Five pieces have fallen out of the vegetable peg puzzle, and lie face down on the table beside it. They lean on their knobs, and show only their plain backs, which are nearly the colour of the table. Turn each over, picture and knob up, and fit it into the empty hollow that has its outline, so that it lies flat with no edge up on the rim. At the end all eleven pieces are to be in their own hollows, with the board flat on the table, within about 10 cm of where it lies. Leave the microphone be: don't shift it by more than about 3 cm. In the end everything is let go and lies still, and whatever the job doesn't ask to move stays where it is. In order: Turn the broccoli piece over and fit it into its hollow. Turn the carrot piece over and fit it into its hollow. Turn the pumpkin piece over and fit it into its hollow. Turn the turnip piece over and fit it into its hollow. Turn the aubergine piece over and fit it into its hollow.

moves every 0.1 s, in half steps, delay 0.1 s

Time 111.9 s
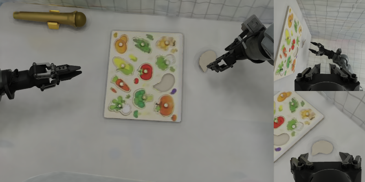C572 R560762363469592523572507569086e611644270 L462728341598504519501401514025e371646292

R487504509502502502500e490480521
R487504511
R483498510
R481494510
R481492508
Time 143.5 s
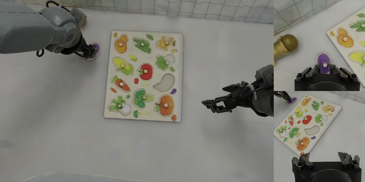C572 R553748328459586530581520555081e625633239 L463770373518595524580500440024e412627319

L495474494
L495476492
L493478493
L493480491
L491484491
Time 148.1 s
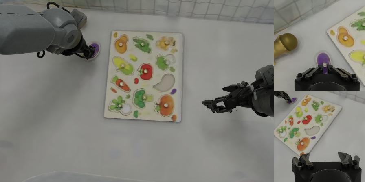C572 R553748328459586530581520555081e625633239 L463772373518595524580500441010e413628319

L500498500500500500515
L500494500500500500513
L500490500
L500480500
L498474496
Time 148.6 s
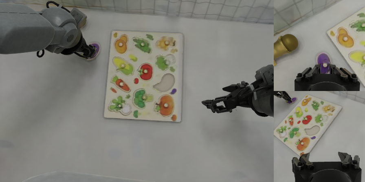C572 R553748328459586530581520555081e625633239 L463770373518595525580500440024e412627319

L497472494
L497476492
L497478490
L495480490
L495484490
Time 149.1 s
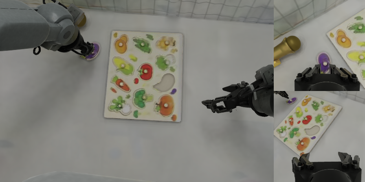C572 R553748328459586530581520555081e625633239 L462764372518595525580500440024e410622318

L495486490
L497498492
L500508498
L502512498
L502506500
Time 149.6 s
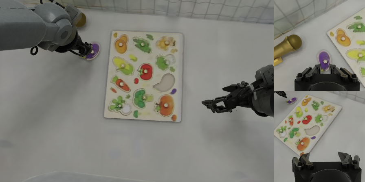C572 R553748328459586530581520555081e625633239 L461763371518595525580500441024e409620317

L502502500
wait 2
L502502498
hold
L506514501
L509526505
L507524505
L507518507
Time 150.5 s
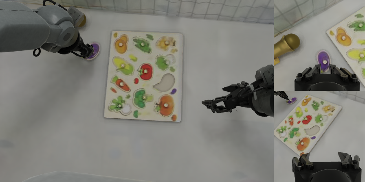C572 R553748328459586530581520555081e625633239 L462767371517595524580500440024e410623318

L507514507
L509512505
L505510506
L507508505
L506510503
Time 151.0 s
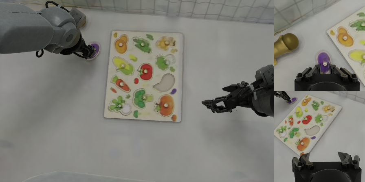C572 R553748328459586530581520555081e625633239 L462770372517595524580500441024e412626319

L506510503
L504508504
L504502504498500500476
L504498502498500500476
L504498502500498498486
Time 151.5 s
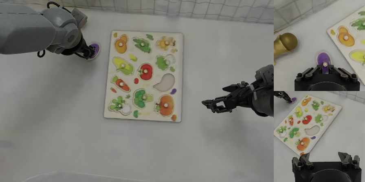C572 R553748328459586530581520555081e625633239 L463772373517596524580500440013e413628319

L504500502500498498491
L502500500500500500491
L500500500500500500491
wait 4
L498500500
L496500498502502500491
hold
hold
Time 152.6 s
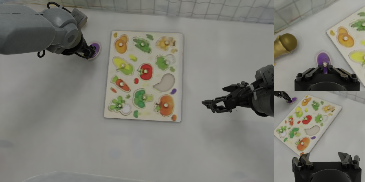C572 R553748328459586530581520555081e625633239 L463772373518595524580500440010e413628319

hold
hold
hold
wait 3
L500500500500500500515
L500498500500500500515
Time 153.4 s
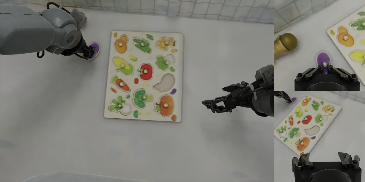C572 R553748328459586530581520555081e625633239 L463772373518595524580500440011e413628319

L500494500500500500513
L500490500
L500480498
L500474496
L500472496
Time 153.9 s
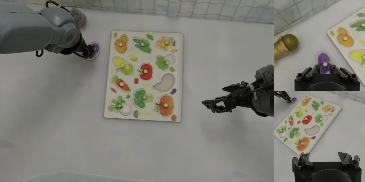C572 R553748328459586530581520555081e625633239 L463769373518595524580500440024e412626318

L497474494
L497476492
L497478490
L497482488
L495486488
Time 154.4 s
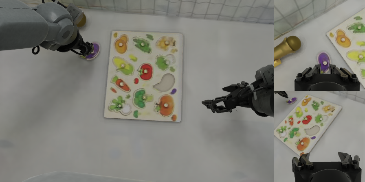C572 R553748328459586530581520555081e625633239 L462763372518595525580500440024e409621317

L497498494
L502508498
L502512500500498498500
L504508498
L504502500
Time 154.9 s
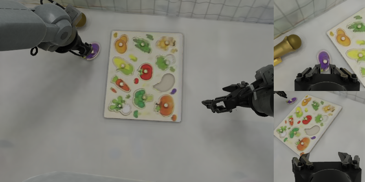C572 R553748328459586530581520555081e625633239 L461763371518595525580500440024e409621317

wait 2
L504500500
hold
L506514501
L509524505
L509524505
L505518508500500502500
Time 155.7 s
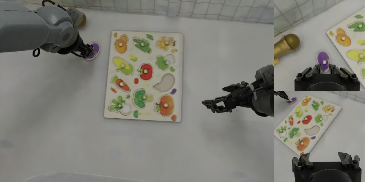C572 R553748328459586530581520555081e625633239 L462766371518595524581500441024e410623318

L505516508
L504514504
L502512502498500500500
L504512504
L503512506
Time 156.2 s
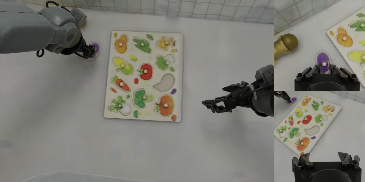C572 R553748328459586530581520555081e625633239 L463770372518595524581500441024e412626319

L502512504
L502508502
L502504500500502500476
L502500500500502500476
L500500500500500500486
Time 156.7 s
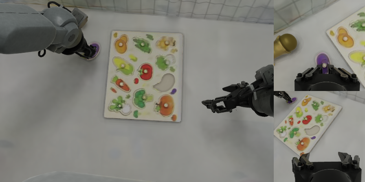C572 R553748328459586530581520555081e625633239 L464772373518596523580500441013e413628319

L500500500500500500491
L500500500500500500491
L500500500500500500491
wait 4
L498500500502500500491
L498500500504500498491
hold
hold
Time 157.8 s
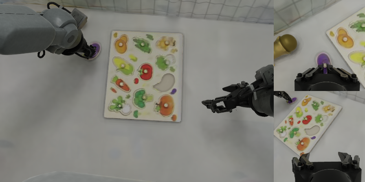C572 R553748328459586530581520555081e625633239 L464772373519595525580500440010e413628319

hold
hold
L498500500502500500515
L498498500502500500515
L498494500500500500513
L500488504
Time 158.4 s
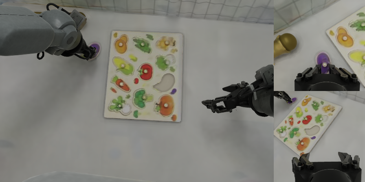C572 R553748328459586530581520555081e625633239 L463772373519595525580500440022e412628319

L500478502
L498472498
L496470496
L496472496
L495476492
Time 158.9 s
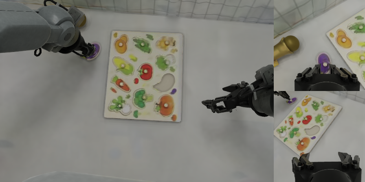C572 R553748328459586530581520555081e625633239 L463766372519595525580500440024e410624318

L495478492
L495482490
L493486493
L496496496
L498506500
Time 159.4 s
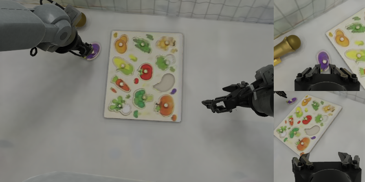C572 R553748328459586530581520555081e625633239 L462762371519595525580500440024e408620317

L502510502
L502506502
L502502504
L502500504
hold
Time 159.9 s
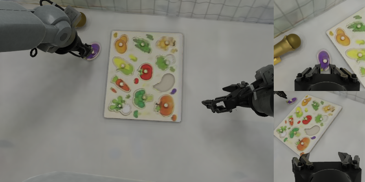C572 R553748328459586530581520555081e625633239 L461763371519595525580500441024e408621317

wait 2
L507514505498500502500
L509524507
L509522505
L505518506
L507514507
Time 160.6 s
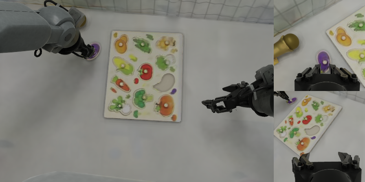C572 R553748328459586530581520555081e625633239 L462767371518595524580500440024e411624318

L509512505
L507510505500502498500
L506510503
L503510506
L504512504
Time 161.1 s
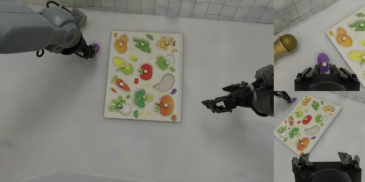C572 R553748328459586530581520555081e625633239 L463771372518595524580500440024e413627319

L502508504
L502502502500500500476
L502498504502500500476
L502498502502500500486
L502500500500500500491
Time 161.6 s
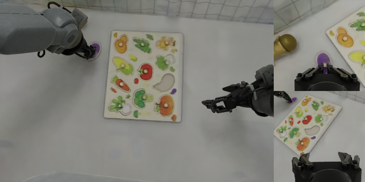C572 R553748328459586530581520555081e625633239 L464772373518595524580500440010e413628319

L502500500500500500491
L502498502500500500491
hold
hold
hold
hold
L498500500
L494500501
L494500501
L496500500
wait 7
L500500500500500502515
L500498500500500502515
L500494498500500500513
L500490498
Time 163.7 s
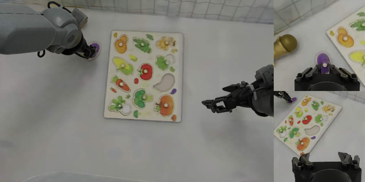C572 R553748328459586530581520555081e625633239 L463771373518595524580500440022e413628319

L498480498
L498474498
L496472496
L495476494
L495478492
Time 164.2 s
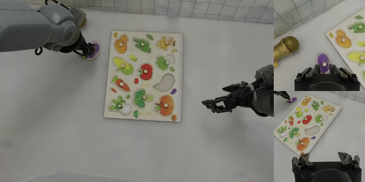C572 R553748328459586530581520555081e625633239 L463766373518595525580500440024e411624318

L493480493
L493482491
L491486491
L495498492
L498508498
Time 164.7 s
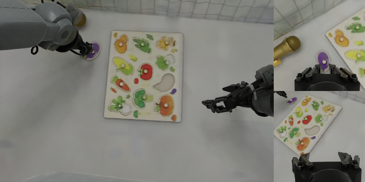C572 R553748328459586530581520555081e625633239 L462762371518595524580500440024e409620317

L500512500
L500508502
hold
hold
hold
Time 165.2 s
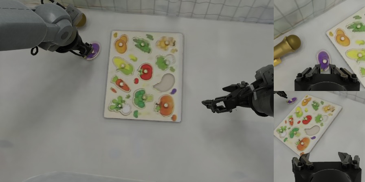C572 R553748328459586530581520555081e625633239 L462763371518595524580500440024e409621317

hold
L504516504
L507526507
L507524505
L507516507
L507514507500498500500
L507514505
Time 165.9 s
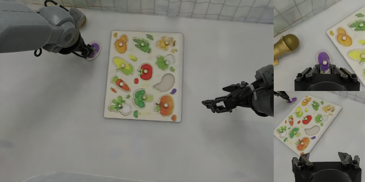C572 R553748328459586530581520555081e625633239 L462768372518595524580501440024e411625318

L505510506
L504510504
L506510503
L506512503
L504508504
